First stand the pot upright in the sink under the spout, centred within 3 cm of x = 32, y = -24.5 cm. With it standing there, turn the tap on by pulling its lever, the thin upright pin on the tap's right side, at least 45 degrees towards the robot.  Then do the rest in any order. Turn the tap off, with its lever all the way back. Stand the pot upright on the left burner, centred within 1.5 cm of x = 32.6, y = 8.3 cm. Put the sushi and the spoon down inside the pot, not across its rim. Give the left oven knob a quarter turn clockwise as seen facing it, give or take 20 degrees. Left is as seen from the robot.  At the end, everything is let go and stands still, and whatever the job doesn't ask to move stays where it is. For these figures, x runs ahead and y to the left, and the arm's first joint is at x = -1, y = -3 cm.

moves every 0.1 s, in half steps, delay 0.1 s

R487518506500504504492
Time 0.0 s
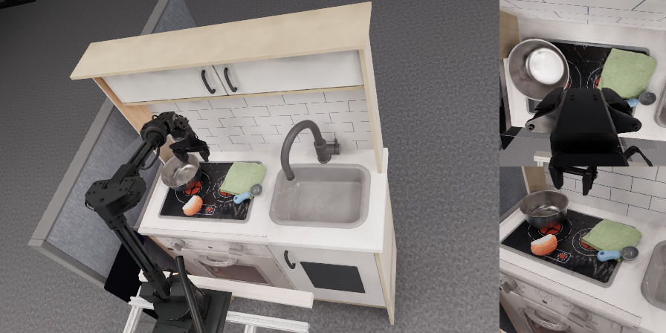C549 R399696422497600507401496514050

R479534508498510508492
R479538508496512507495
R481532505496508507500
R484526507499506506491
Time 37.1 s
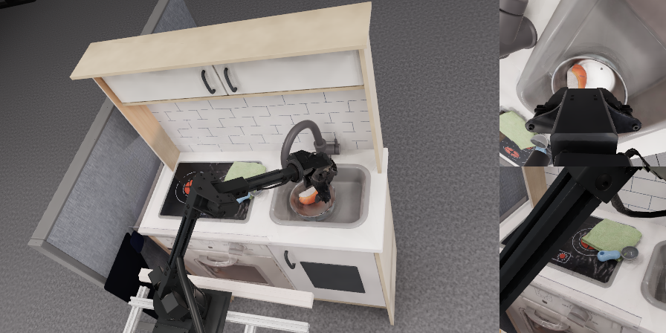C549 R470724398473595517453472584039

R522494471497474482500
R525492473496474479500
R523494474498478480500
R518494478499480483500
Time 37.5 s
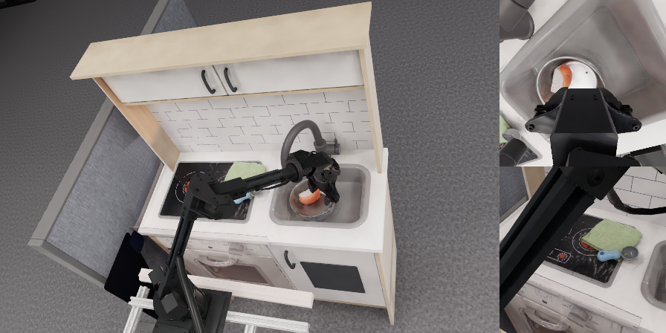C549 R474724394483598512435480573039

R517494480498484487500
R512492488498492492500
R513492487498492492500
R515494483499488490500
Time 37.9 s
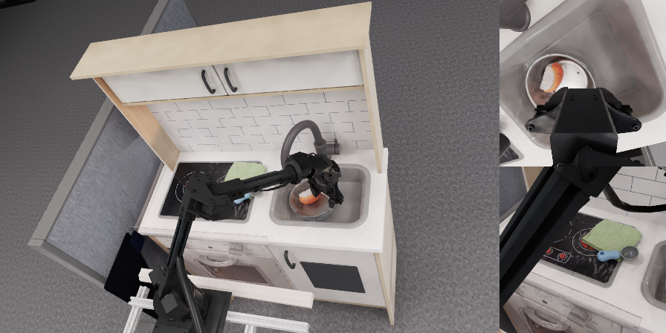C549 R476724391488599510427485566039

R516494482498486487500
R515494483498488487500
R512490488500494493500
R508492491
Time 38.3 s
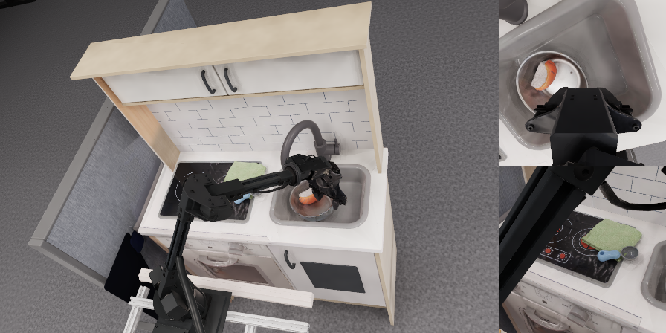C549 R477724390493599509422488562039

R506492494
R506492494
R506492494
R505494496
R502496497
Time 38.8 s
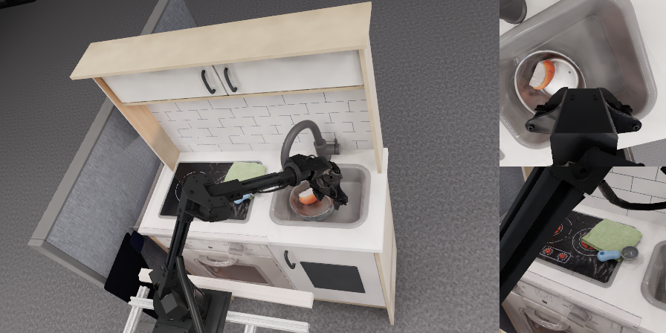C549 R478723389494599509422489561039

hold
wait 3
R496518502
R494532506
R491538506
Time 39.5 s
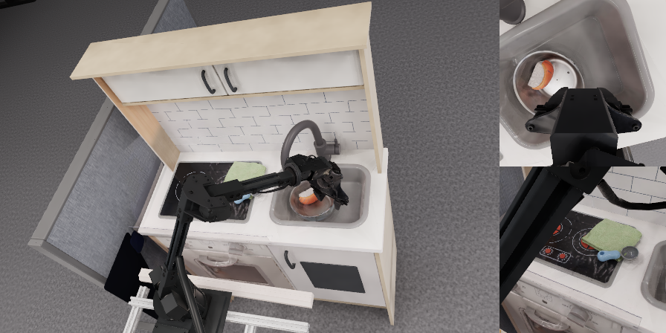C549 R479724389496599510422491562039

R490534508498498503500
R488534504
R492528505
R494522506
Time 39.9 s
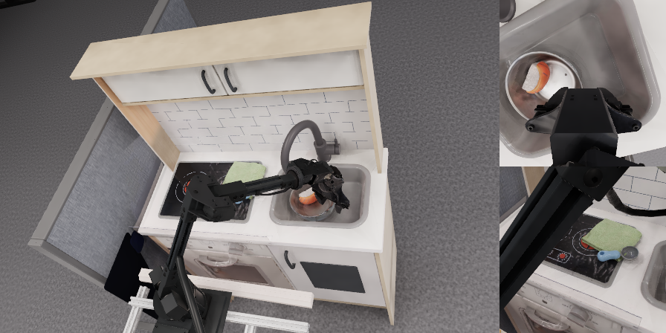C549 R479728389495599509422490562039

R491524506
R490524508
R489526507
R491520506
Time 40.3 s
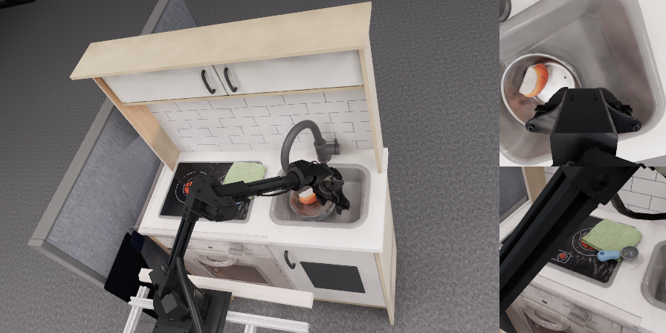C549 R478731389496599509422491562039

R492514505
R492512505
R493510503
R494508506
R492510505
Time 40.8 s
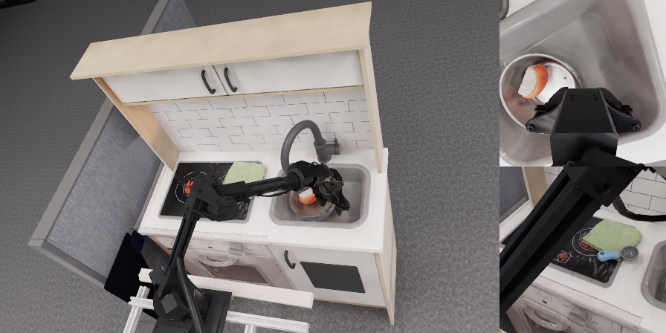C549 R478732390495599509422491561039

R495508504
R496504502
hold
hold
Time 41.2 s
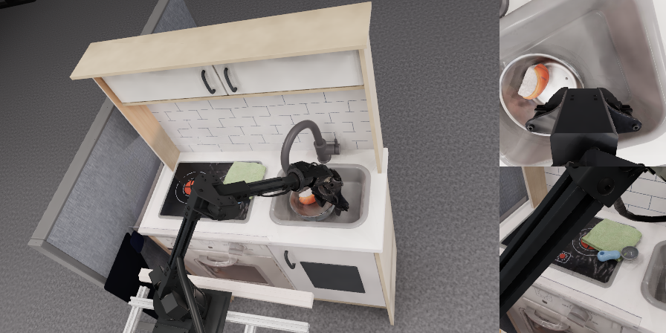C549 R477733390495599509421491561039

hold
R500500500502500501462
R501502498501500503462
R500500500501500503476
hold
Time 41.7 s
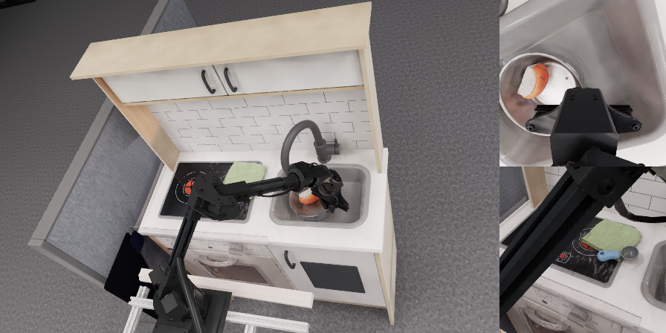C549 R477733390494599509421490560005

hold
hold
R507460504498490499496
R515418509495478497496
R515420509490470501496
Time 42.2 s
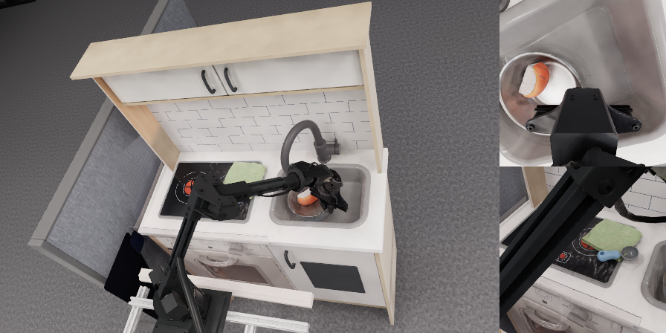C549 R476728389488599504417488554005

R515430514486466501496
R509444501481466505496
R506454490480468506496
R499462462484472507496
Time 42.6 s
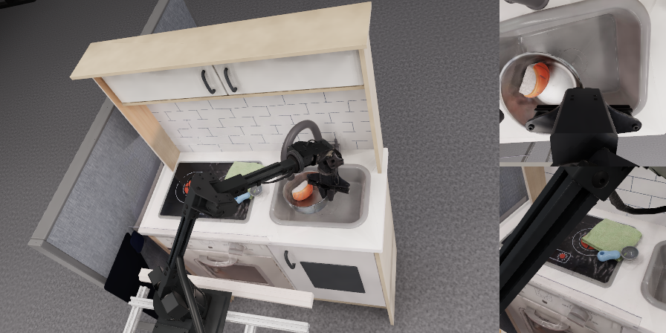C549 R478716388486599489407491535005

R491470441487476506496
R491474450491484504496
R480468453502486501496
R466466449510482499496
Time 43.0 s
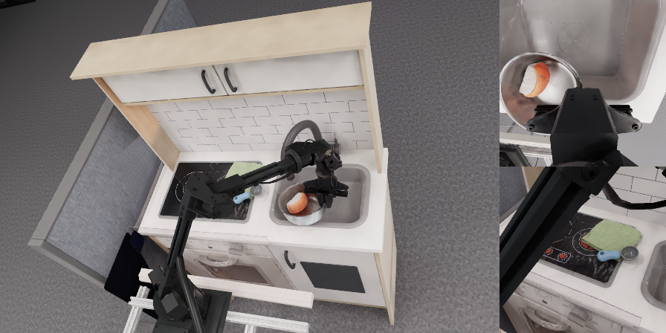C549 R474715380483597482403487522005

R452462467518486494496
R444456487521492492496
R461462499516496493496
R459466510513498494496
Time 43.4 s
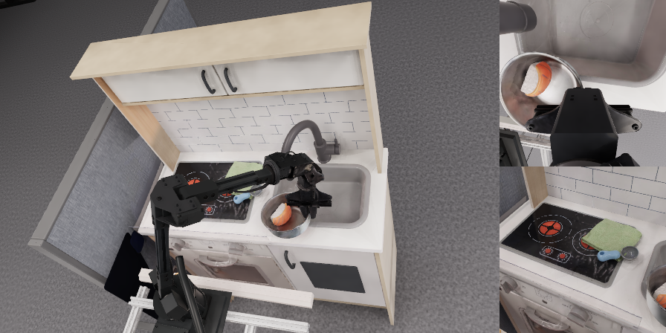C549 R465710375486599490402487514005

R444468520516498493496
R446470519515498495496
R447474526512496496496
R441478532509496494496
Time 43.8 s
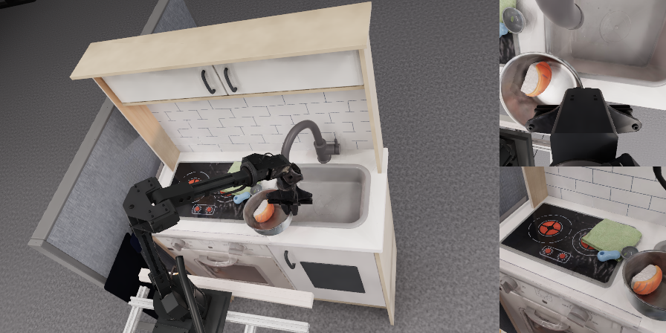C549 R453706378488599499401488512005

R433480537508496495496
R435482542508494495496
R436484543507494497496
R434486544505492499496
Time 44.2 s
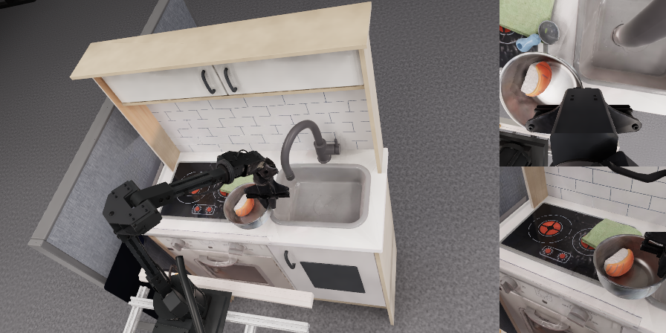C549 R442705384489599501401489510005

R456488530505494499496
R459490533504494498496
R451492543504496498496
R439494550505492499496
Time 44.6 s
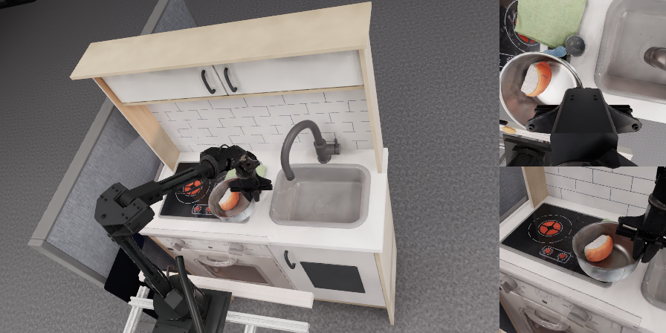C549 R431704392489599501401489506005

R456492534505492499496
R459492536504492498496
R454494549503494499496
R446496558503492499496
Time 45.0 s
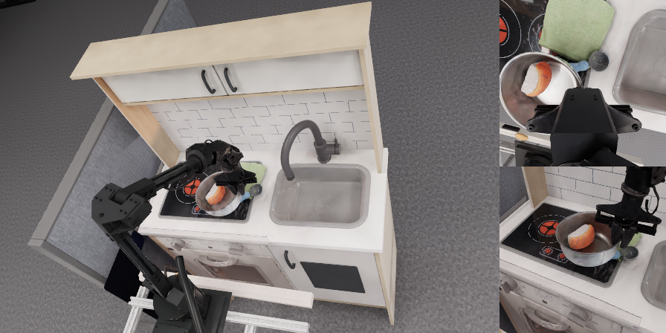C549 R424704398489599501401489503005

R460496543503494499496
R458498538502492501496
R448498543502494501496
R437498551502492501496
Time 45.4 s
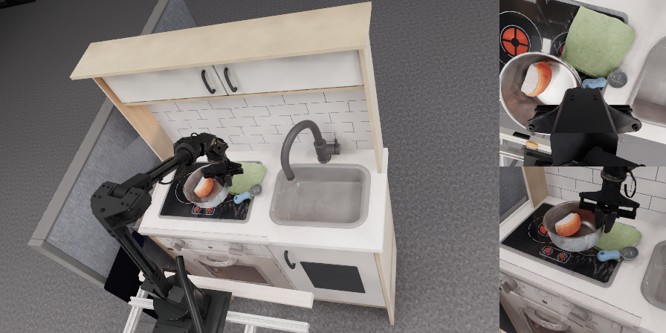C549 R414704407490599502401490499005

R455496536502492501496
R458496535502494501496
R450498544502494501496
R441498551502492501496
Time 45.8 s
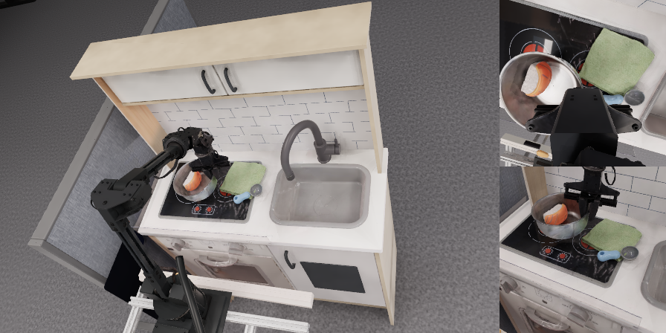C549 R407704414490599503401490496005

R455498531499494502496
R467512524502494501496
R474524524
R478526524
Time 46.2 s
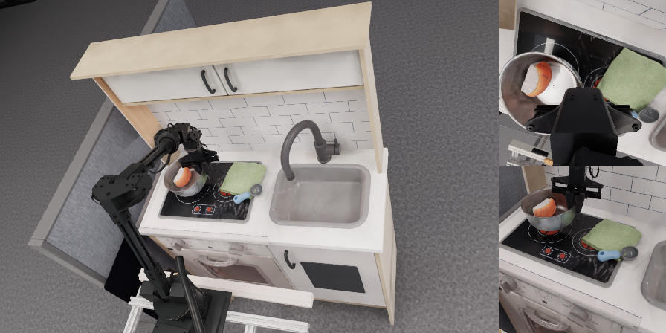C549 R399708420490599501401490492005

R480514521
R488514512
R494514506
R495514501
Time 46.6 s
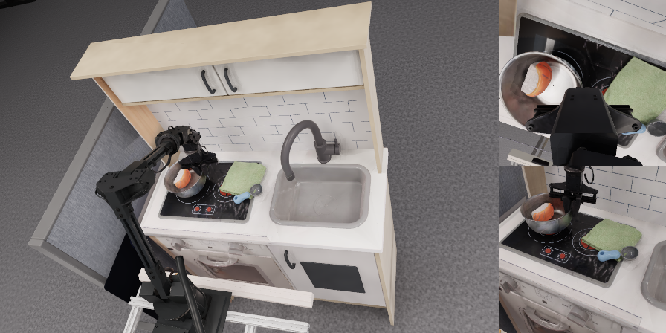C549 R398711422490599502401490491005

R495512501502498501496
R495510501
R494512499
R496512500499500502496
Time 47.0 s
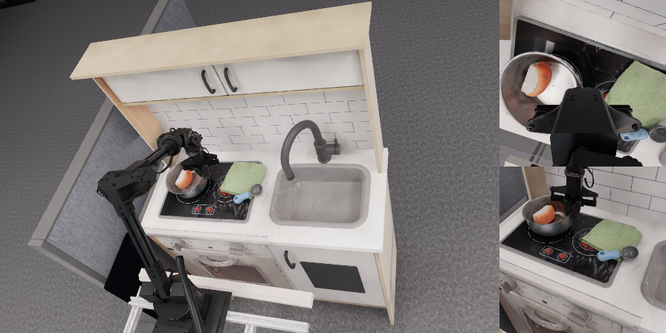C549 R397714422490599502401490492005

R496508502
R496502502
R496500502
R496500502
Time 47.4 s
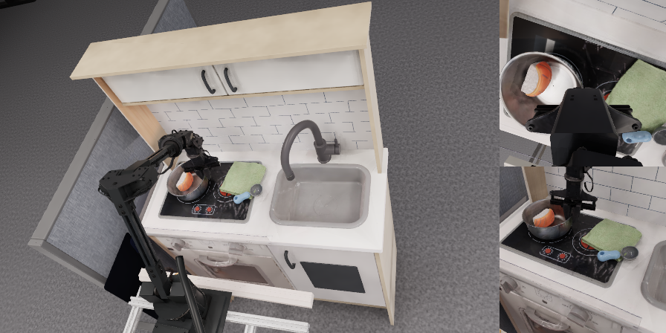C549 R397715422489599502401489492005

R498498503
R497498505
R498498503
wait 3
R497498501501498498532
R497500501501498498532
R513454501504496498523
R528408503505492496505
R533430487502478497500
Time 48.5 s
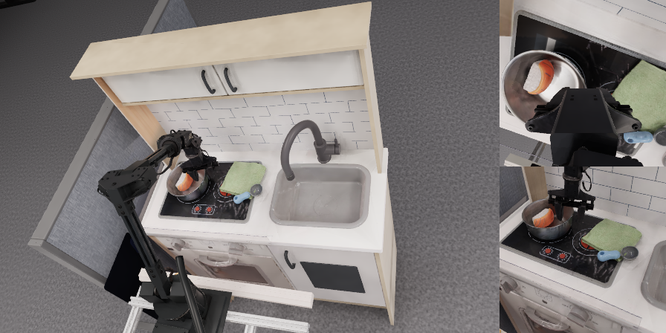C549 R397708421488599501402489484035

R535460481505468496500
R534488471498466496500
R532494475498464496500
R532498475499464495500
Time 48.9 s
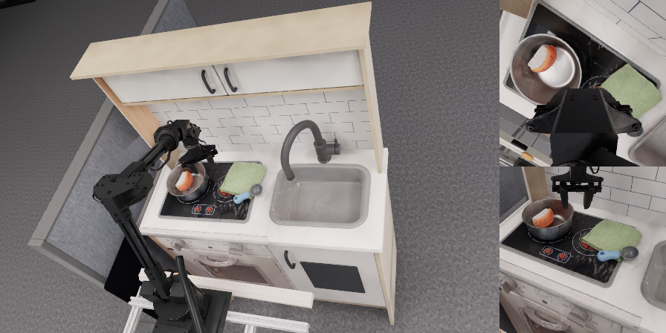C549 R402704419489599502408491461035

R532498475500464496500
R531498476500464496500
R531498479501466494500
R531498479503466495500
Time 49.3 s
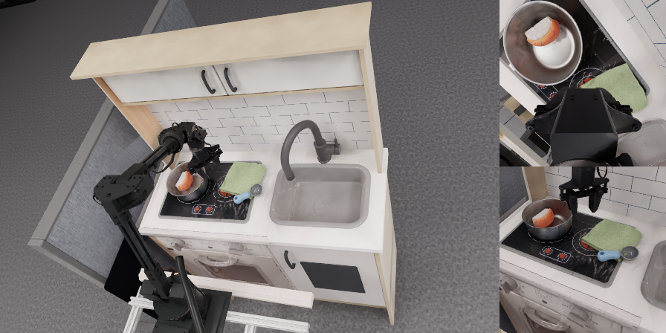C549 R407705415491600500425493434035

R530498478502464497500
R531498479501464494500
R531498479501466494500
R530498478503464495500
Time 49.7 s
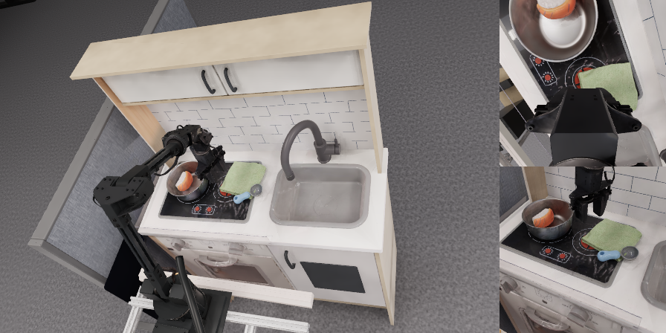C549 R412705411493600499447495415035

R531498479503464495500
R530500478501466494500
R530502478501464494500
R528504477500464496500
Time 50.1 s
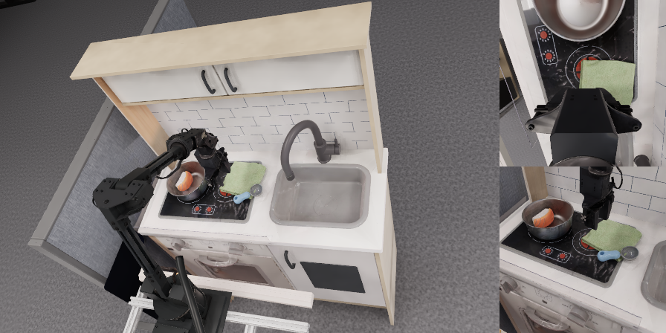C549 R416706408495600499474498404035

R529504480502466497500
R529506480503464495500
R528508482501464494500
R523514481499470495500
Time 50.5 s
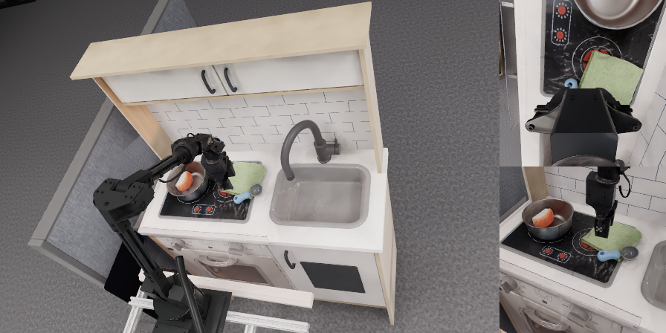C549 R421708405497600500501500400035

R517516484499476497500
R513518487498480499500
R513512489498486496500
R511512490499486497500
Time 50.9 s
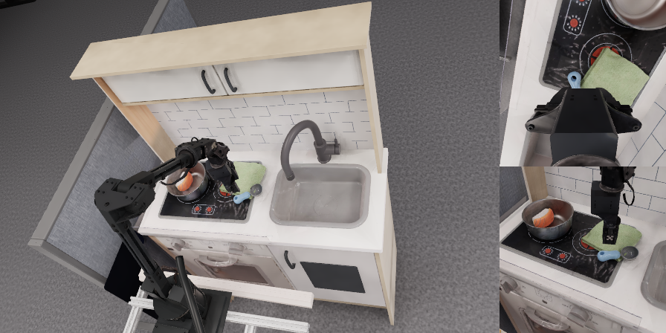C549 R422710404498600501513501401035

R511512490499482497500
R513512489499482497500
R513514489499482497500
R511512490497490498500
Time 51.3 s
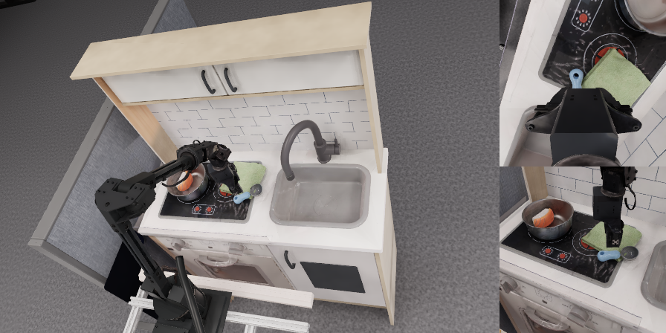C549 R424711404498600503527503404035

R506506490
R505504491
R506502494
R504504493
R507504492
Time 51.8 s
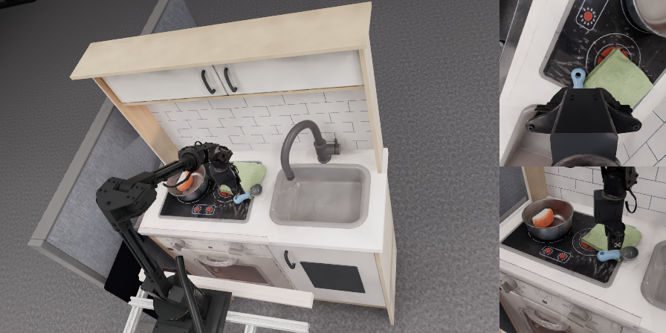C549 R424712404499600502528502404035

R503502495
hold
hold
hold
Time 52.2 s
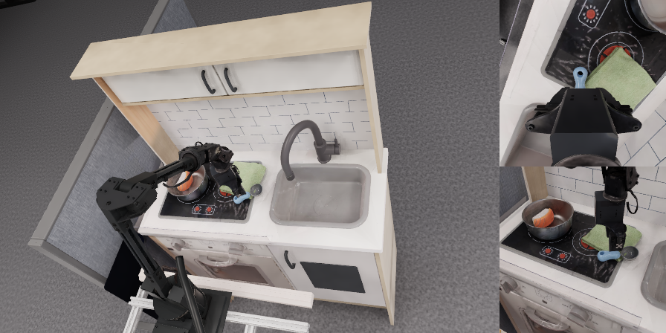C549 R425712403499600501528501404035

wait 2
R499512497
R499522497
R501524498
R501518498
R501514498
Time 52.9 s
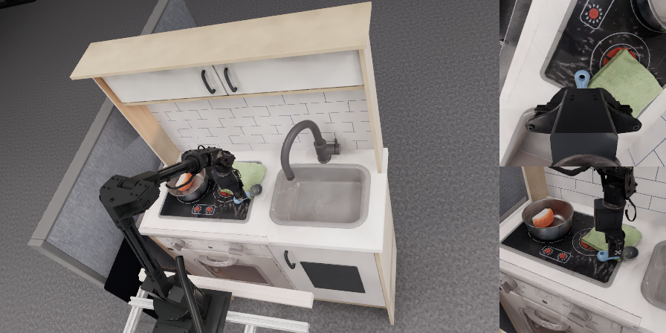C549 R425717402499600500528501404035

R501516498
R503516499
R501516498
R502510501
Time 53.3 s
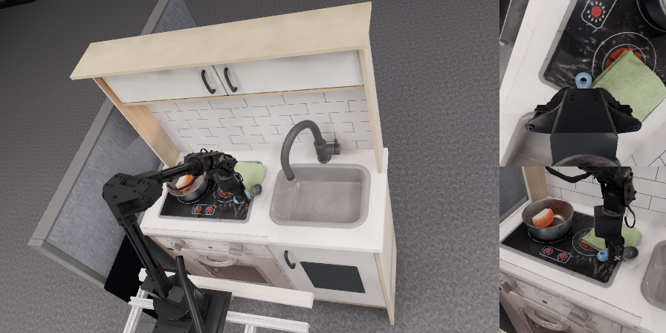C549 R425720402499600500528501404035

hold
hold
hold
hold
hold
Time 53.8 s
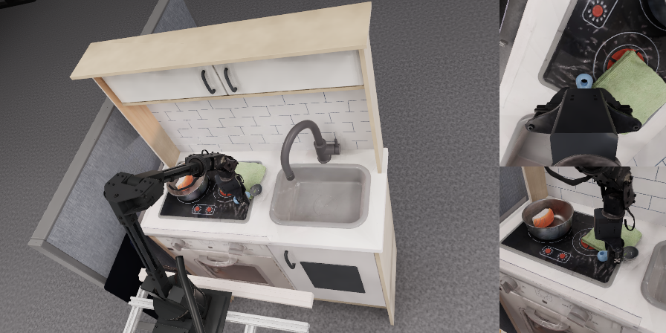C549 R425720402499600500528501404035

hold
R500498500503500499465
R500498500503500499465
R501500498500502500479
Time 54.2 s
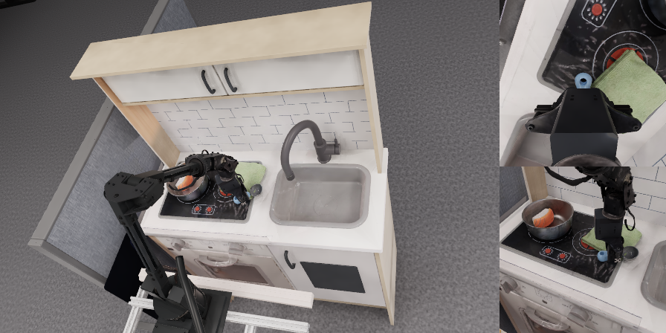C549 R425720402499600501528501404018

R500498500500502500483
R500498500500500500483
R500498500502500501483
R484458511501488498490
R469416521502476497490
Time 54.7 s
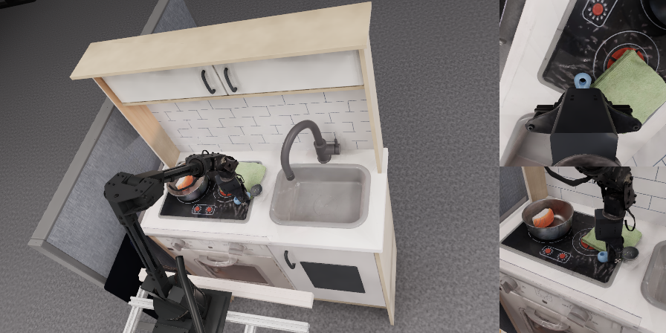C549 R425719401499600500529500404018

R457414525500466496490
R445426532501460494490
R436454529498460496490
R429470529498460496490
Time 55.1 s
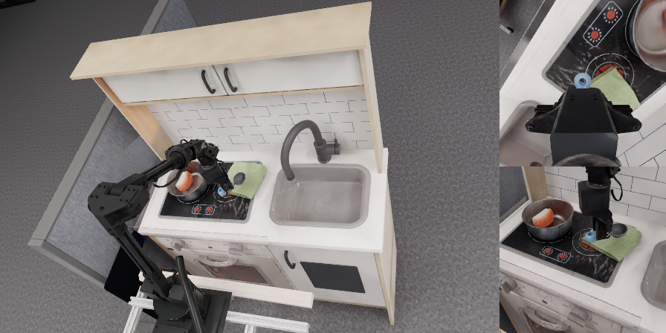C549 R414706406502600497553497415018

R450482521499474497490
R448492520497474498490
R435498522494468499490
R444500520496474500490
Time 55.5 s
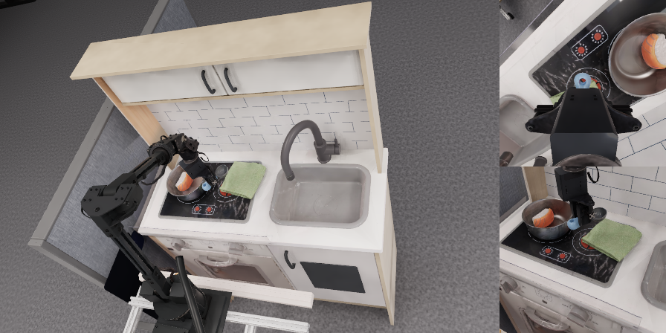C549 R405703410504600498566496425018

R444500520495472497490
R434500523493468496490
R441500520497474498490
R441514520497472498490
